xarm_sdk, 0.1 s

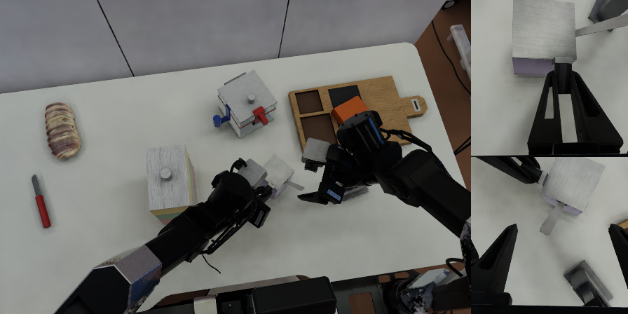R 268 -115 157, 22 56 -80, 89 -44 -6, 86. L 261 -27 102, 37 -68 -64, -76 -62 22, 15. Camera 71 65 922, 32 -5 -95, -15 -99 0
right.set_servo_cartesian([267.9, -115.4, 156.8, -175.6, -36.4, 61.0])
right.set_gripper_position(756)
left.set_servo_cartesian([261.4, -27.4, 102.3, 160.8, -47.6, -36.5])
left.set_gripper_position(128)

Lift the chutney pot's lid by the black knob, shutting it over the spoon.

right.set_servo_cartesian([281.3, -115.7, 143.5, -175.1, -37.8, 66.9])
right.set_gripper_position(767)
left.set_servo_cartesian([268.8, -17.9, 101.6, 166.2, -47.8, -48.9])
left.set_gripper_position(0)
